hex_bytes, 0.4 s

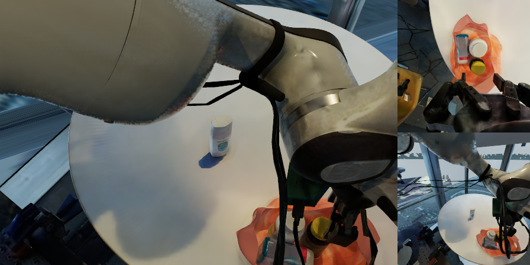R 223 610 255, -1 100 0, 28 1 96, 64. Camera 776, 0 82 57, 100 0 0

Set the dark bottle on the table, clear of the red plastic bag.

81184AAC27FB7F077D44D
